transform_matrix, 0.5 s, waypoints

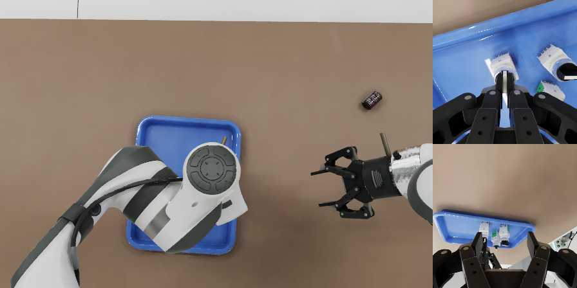R 471 -224 149, -13 63 -76, -98 -21 -1, 64. L 494 8 77, 1 1 -100, -95 32 -1, 7. Camera 452 7 883, 16 -1 -99, 0 -100 1
right matrix: 0.162 -0.978 -0.130 0.471 -0.747 -0.208 0.632 -0.224 -0.645 -0.005 -0.764 0.149; gripper: 0.064
left matrix: -0.320 -0.947 0.009 0.494 -0.947 0.320 0.006 0.008 -0.008 -0.007 -1.000 0.077; gripper: 0.007

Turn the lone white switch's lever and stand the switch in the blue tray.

left matrix: -0.320 -0.947 0.001 0.494 -0.947 0.320 0.004 0.009 -0.004 0.000 -1.000 0.091; gripper: 0.036
